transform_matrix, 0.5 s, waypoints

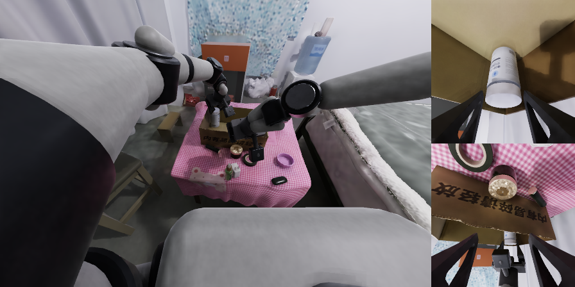R 433 -29 135, 56 15 -81, -28 96 -1, 71. L 655 63 103, 32 18 -93, -53 85 -2, 57. Base. Camera 65 59 461, 70 1 -72, 0 -100 -1
right matrix: -0.780 -0.276 0.562 0.433 -0.231 0.961 0.152 -0.029 -0.582 -0.012 -0.813 0.135; gripper: 0.071
left matrix: -0.784 -0.530 0.323 0.655 -0.499 0.848 0.182 0.063 -0.370 -0.019 -0.929 0.103; gripper: 0.057
base: 0.000 0.000 0.000

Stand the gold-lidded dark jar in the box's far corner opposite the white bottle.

right matrix: -0.786 -0.278 0.553 0.430 -0.233 0.960 0.153 -0.027 -0.573 -0.009 -0.819 0.083
left matrix: -0.791 -0.522 0.320 0.645 -0.494 0.853 0.171 0.062 -0.363 -0.022 -0.932 0.136; gripper: 0.058
